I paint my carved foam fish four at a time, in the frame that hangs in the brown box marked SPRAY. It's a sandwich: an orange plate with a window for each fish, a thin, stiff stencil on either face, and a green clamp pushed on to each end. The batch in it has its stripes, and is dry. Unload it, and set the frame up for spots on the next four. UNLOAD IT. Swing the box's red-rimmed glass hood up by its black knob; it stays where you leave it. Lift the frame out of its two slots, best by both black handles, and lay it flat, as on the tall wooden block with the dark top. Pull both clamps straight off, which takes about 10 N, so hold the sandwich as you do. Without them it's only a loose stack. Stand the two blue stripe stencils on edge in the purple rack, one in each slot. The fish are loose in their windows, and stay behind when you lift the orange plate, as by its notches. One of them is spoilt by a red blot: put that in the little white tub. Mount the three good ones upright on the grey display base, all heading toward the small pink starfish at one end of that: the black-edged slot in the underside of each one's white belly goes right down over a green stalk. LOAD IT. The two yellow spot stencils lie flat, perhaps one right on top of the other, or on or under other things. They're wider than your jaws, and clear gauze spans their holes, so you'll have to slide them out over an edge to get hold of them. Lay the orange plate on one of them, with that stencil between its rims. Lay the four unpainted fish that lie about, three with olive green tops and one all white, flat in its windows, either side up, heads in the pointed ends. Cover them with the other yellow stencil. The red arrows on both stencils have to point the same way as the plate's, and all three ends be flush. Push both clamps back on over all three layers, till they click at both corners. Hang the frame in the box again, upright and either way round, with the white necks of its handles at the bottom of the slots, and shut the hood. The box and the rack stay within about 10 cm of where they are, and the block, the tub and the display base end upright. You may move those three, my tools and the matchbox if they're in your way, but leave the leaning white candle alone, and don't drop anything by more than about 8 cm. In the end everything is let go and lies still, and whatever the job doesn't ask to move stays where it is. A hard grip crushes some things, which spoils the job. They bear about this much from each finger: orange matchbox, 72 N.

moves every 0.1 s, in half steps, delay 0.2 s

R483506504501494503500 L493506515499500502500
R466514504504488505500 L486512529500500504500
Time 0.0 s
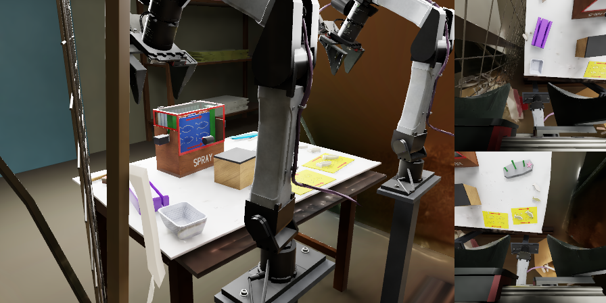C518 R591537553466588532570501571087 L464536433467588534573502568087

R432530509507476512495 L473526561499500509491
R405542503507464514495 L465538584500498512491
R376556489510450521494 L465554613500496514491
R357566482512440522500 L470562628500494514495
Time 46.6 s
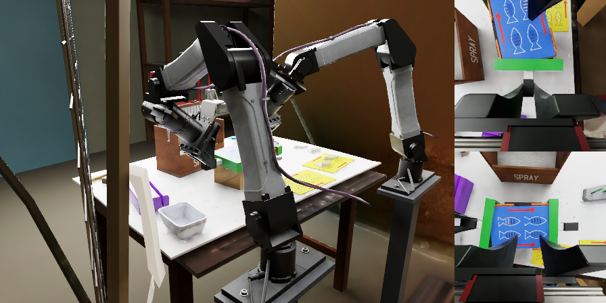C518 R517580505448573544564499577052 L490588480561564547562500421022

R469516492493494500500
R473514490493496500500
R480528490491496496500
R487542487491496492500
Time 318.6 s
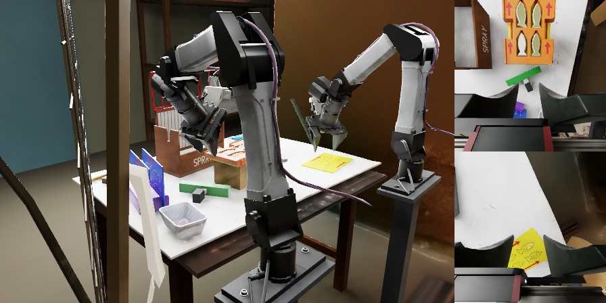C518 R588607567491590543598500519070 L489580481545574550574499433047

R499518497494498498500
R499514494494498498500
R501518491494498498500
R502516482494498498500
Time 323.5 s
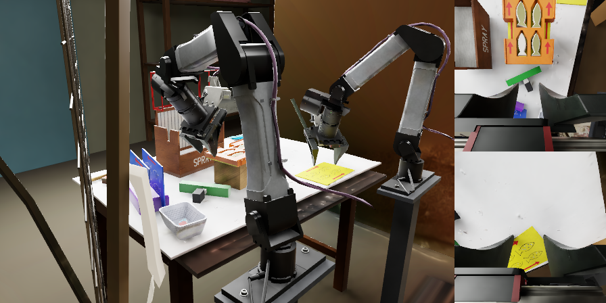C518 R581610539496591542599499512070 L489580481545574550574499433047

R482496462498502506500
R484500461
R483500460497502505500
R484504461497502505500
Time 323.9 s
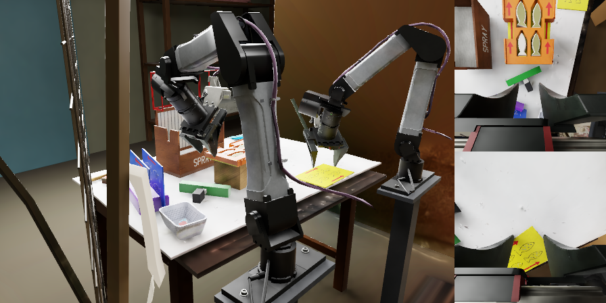C518 R579610535496590543600499510070 L489580481545574550574499433047

R483506460495504504500
R484506459495504504500
R482504458495504504500
R481502456492502505500
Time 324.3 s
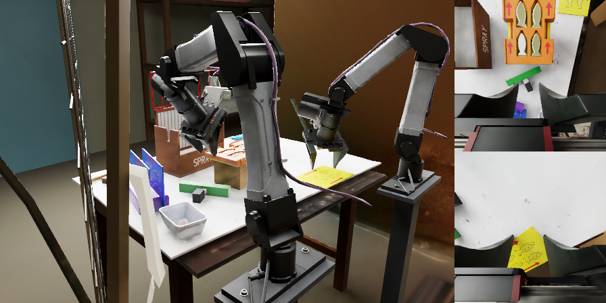C518 R578609531496590544600500509070 L489580481545574550574499433047

R479498455492502505500
R477498454490502505500
R474500455491500506500
R475498465491500506500
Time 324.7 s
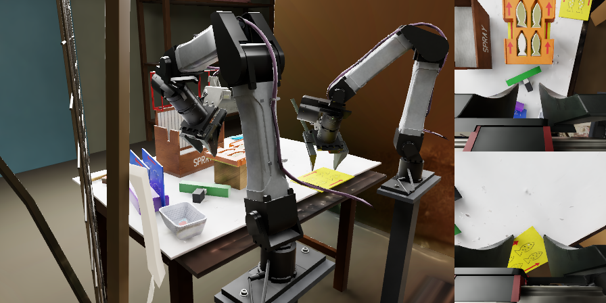C518 R577609527498589546600499506070 L489580481545574550574499433047

R475494465492498505500
R475494465491500506500
R473492464491498506500
R475494472492498505500
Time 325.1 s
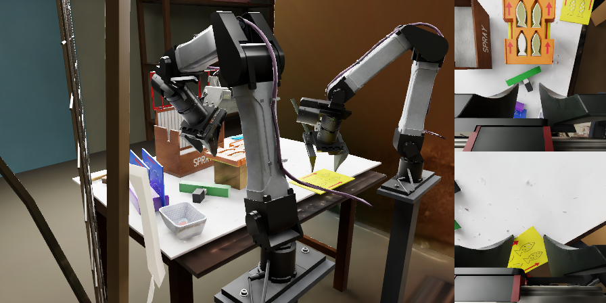C518 R576609523498589545600499505070 L489580481545574550574499433047

R474496474494498506500
R475496472494498506500
R477496473494498506500
R478494479494498506500
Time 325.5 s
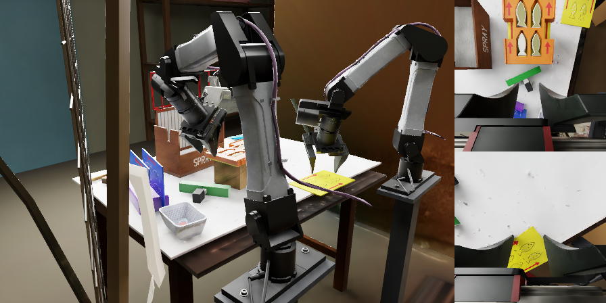C518 R575609521499590544600499504070 L489580481545574550574499433047

R479494481494496506500
R480494483494496506500
R479494484494496506500
R481494485494496506500
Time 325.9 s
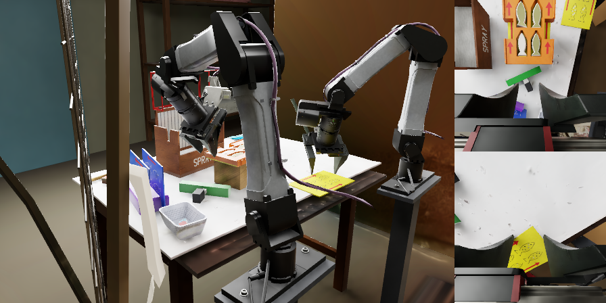C518 R575609520499589545600499504070 L489580481545574550574499433047

R484494487494498506500
R500500500500500500500
R500500500500500500500
hold
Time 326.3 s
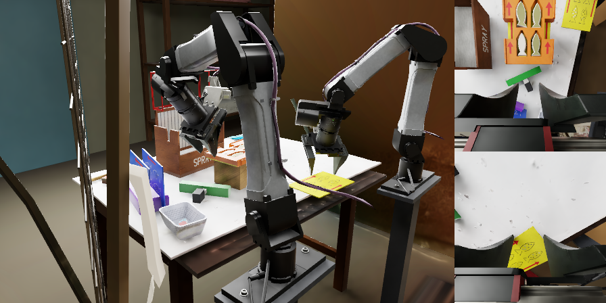C518 R574609518498591542600500505070 L489580481545574550574499433047

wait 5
R498494503502500501500
R498490503502500504500
R491478506502500511500
R487468509504502517500
R485456509506502520500
R485454512506502520500
R488462511505502518500
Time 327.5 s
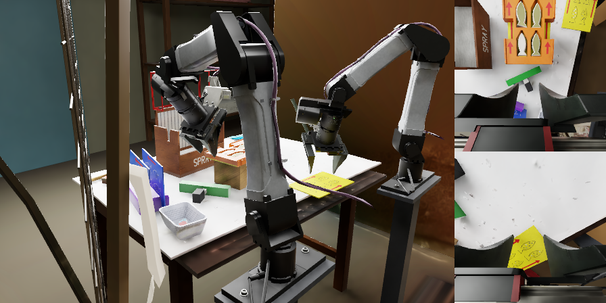C518 R573607518494591542600504505070 L489580481545574550574499433047

R490468512505500515500
R495476511505500510500
R496482509505500508500
R498488511504500505500
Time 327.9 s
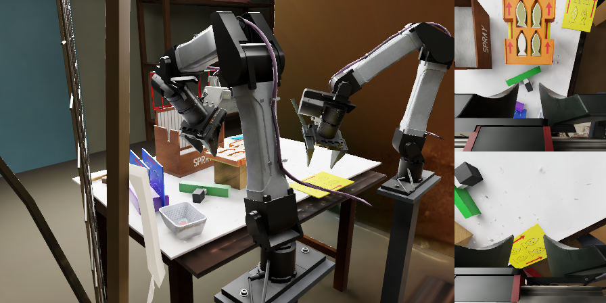C518 R571603518487590542599512505070 L489580481545574550574499433047

R498488511
R498488511
R498488511505500503500
R499490509
R499492509
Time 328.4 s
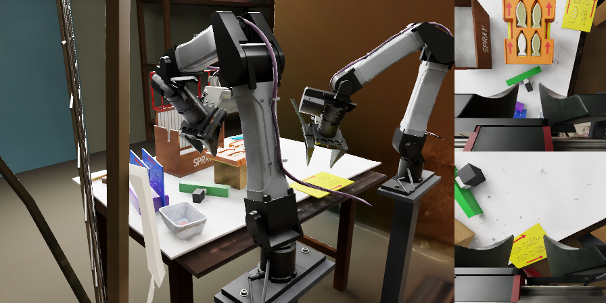C518 R571602518486589542599513505070 L489580481545574550574499433047

R501496510
R500498507
R500498504
hold
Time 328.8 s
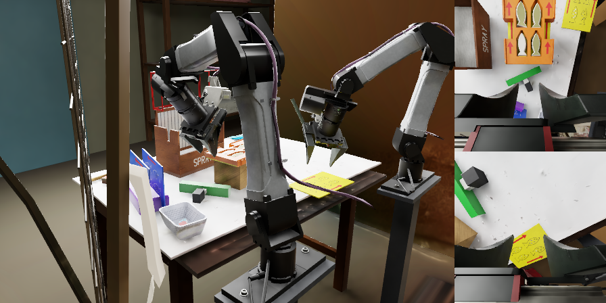C518 R571601519485589543599514505070 L489580481545574550574499433047

hold
hold
hold
R497496491504492498494
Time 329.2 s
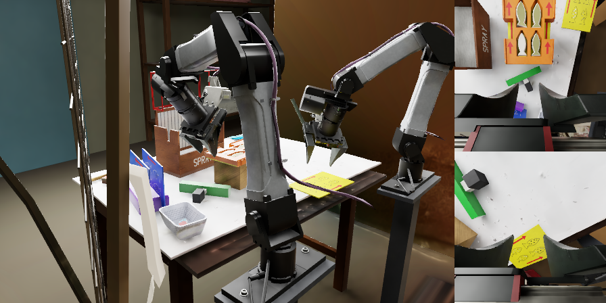C518 R571601519486588544599514505070 L489580481545574550574499433047

R495494482507486493494
R492486464517470485489
R490480449524458477493
R492482438537446469490
R497486434544438464493
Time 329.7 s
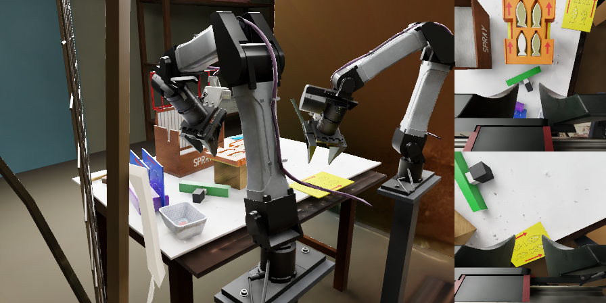C518 R569598514483586548598508519059 L489580481545574550574499433047

R505492437547432464489
R508494443550430463493
R514498449553430463490
R514500449553428463493
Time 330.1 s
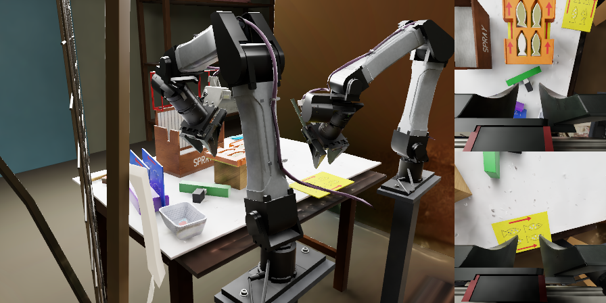C518 R569597502479579557586487550048 L489580481545574550574499433047

R517500451554428464489
R519500453556428465493
R517502456559430467490
R514504457561430468493
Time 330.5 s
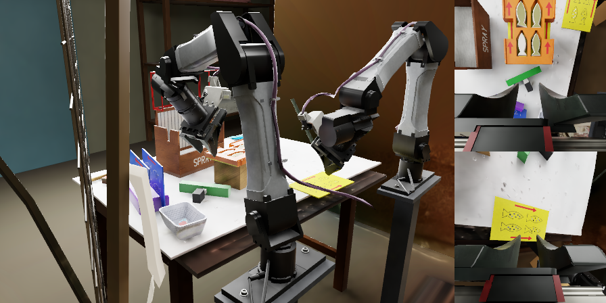C518 R572597492468568566555457572035 L489580481545574550574499433047

R513510458564432470491
R512516460568432472495
R512532467571436475500
R511544476576438478500
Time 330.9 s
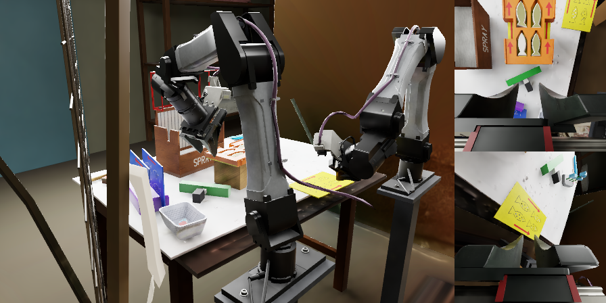C518 R575599483451555568517429568024 L489580481545574550574499433047

R511554490572446480500
R514556504570454483500
R515540514558466488500
R512530515544472490500
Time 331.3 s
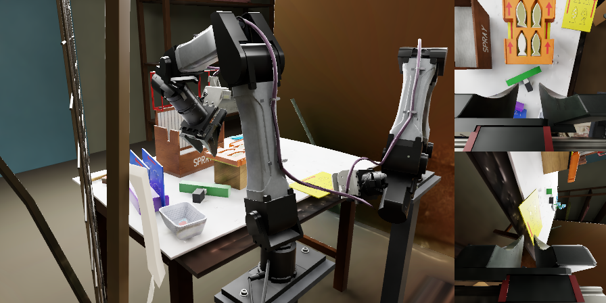C518 R576608477433535566487408537023 L489580481545574550574499433047

R507514519527486496500
R504504527519496496500
R504502531515502495500
R504504534513504494500
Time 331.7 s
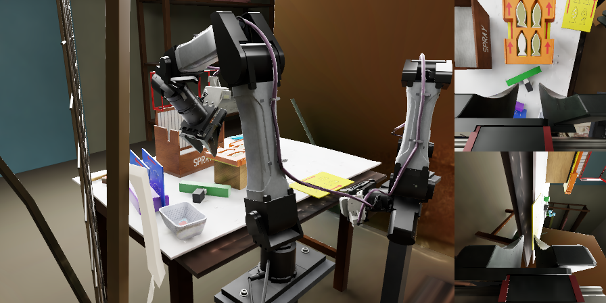C518 R576611477428528563483404522023 L489580481545574550574499433047

R506504535513506494500
R507506533510506495500
R509506527510504495500
R511506524510502495500
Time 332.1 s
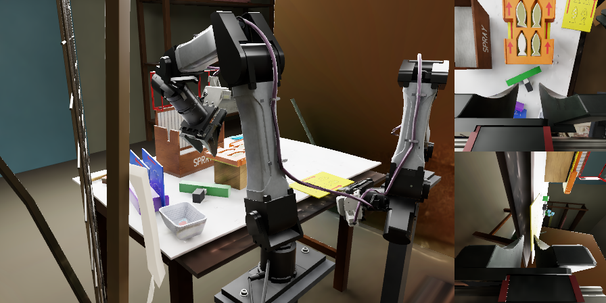C518 R575611479430527566483404522023 L489580481545574550574499433047

R510506521510500495500
R510506521510500495500
R510506521510500495500
R511506516508500495500
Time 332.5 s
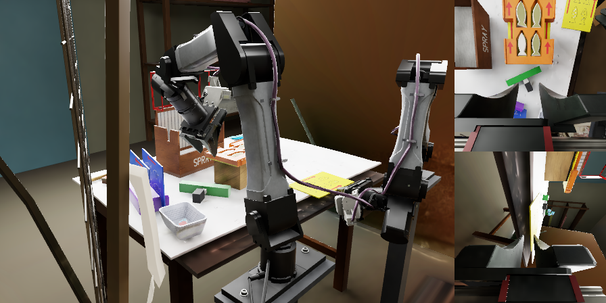C518 R576611480430527566483404521023 L489580481545574550574499433047

R505502510
R504500505
hold
hold
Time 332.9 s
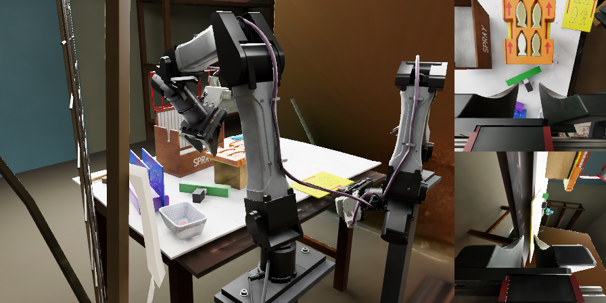C518 R577612482430526567481403518023 L489580481545574550574499433047

hold
R500500504500504500500
R498500511
R496500517500510500500
R496500521500510500500
R496500514499508502500
R497500512499508502500
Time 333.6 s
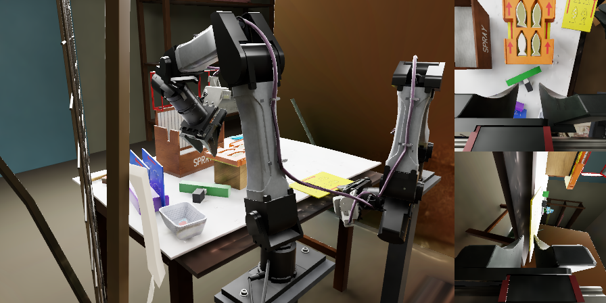C518 R576611485433526570481403518023 L489580481545574550574499433047

R497500512499508502500
R496500514499508502500
R494500513499508502500
R495500511499508502500
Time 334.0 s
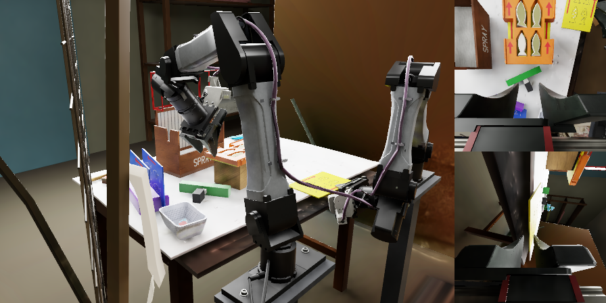C518 R576612488436525573482403518023 L489580481545574550574499433047

R496500507499506502500
hold
hold
R498500496
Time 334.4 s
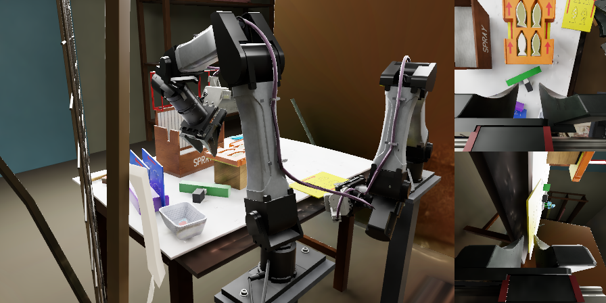C518 R576612489439525575482403518023 L489580481545574550574499433047

R498500496
R496500495
R496500495
R498500496
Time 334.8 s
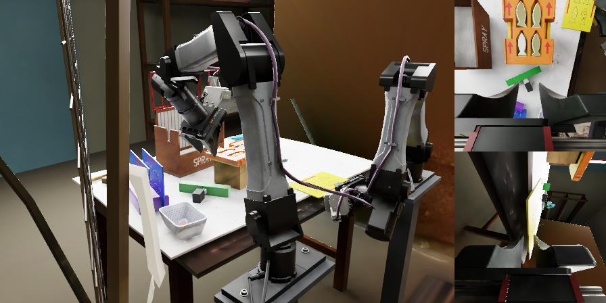C518 R576612490439525575483403518023 L489580481545574550574499433047

hold
hold
hold
hold
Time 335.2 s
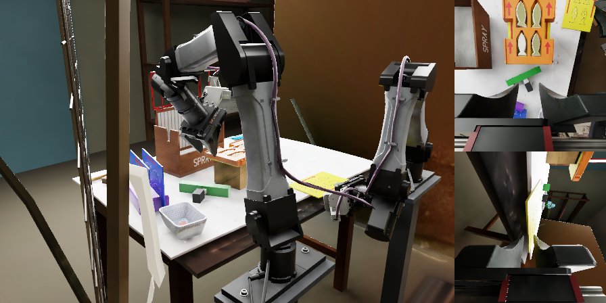C518 R575612489439525575484403519023 L489580481545574550574499433047

hold
R500500500500500500477
R500500500500500500477
R496492495495500504492
R495488490488500507495
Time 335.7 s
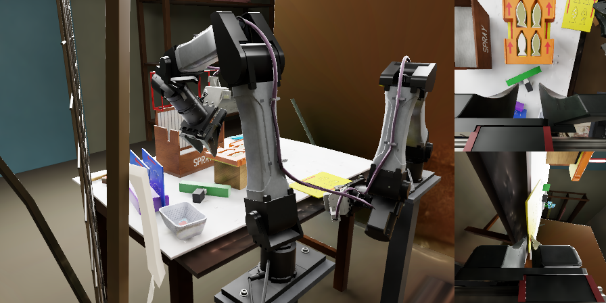C518 R575611489439525575484403519008 L489580481545574550574499433047

R496472488490500505495
R498456484490500505495
R503448488493500503495
R505450489494500501500
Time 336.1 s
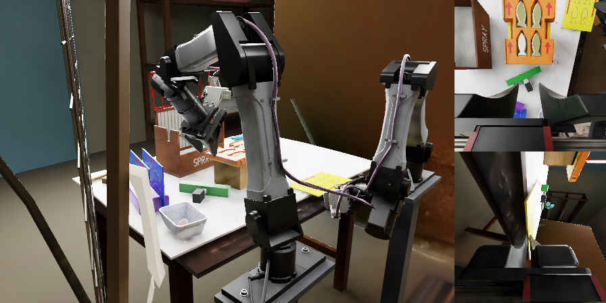C518 R575608489439525575484403519005 L489580481545574550574499433047

R508452491496500500500
R508450491497498501500
R499434490
R491420492494498506498
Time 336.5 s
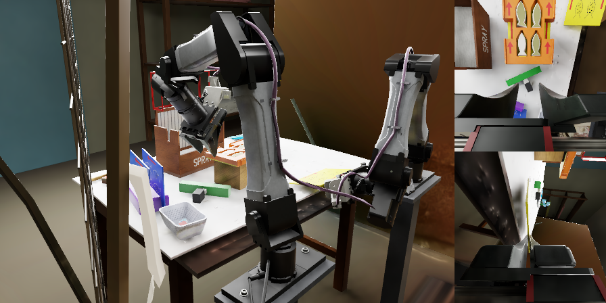C518 R577601489441525577482403518003 L489580481545574550574499433047

R485394490493496507498
R481378493494496506498
R473396497496494507498
R464420501498492506498
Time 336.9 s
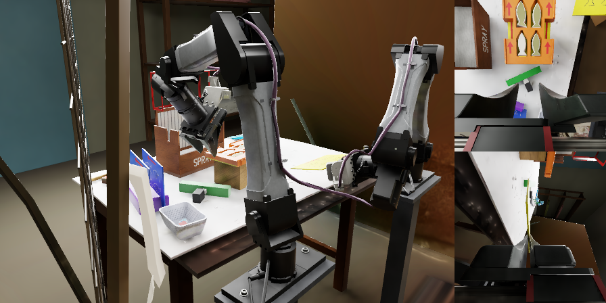C518 R576586488441526577482403519003 L489580481545574550574499433047

R461432506503490502498
R458430506506490502498
R453440503508488503498
R450454503509486504498
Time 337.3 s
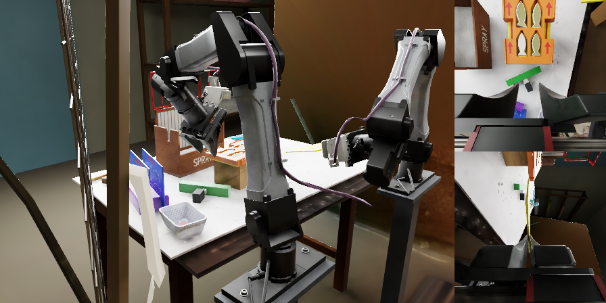C518 R572578489441528576484404523003 L489580481545574550574499433047

R450462508513486501498
R452458512518486498498
R458458518522488495498
R463460521526488493498
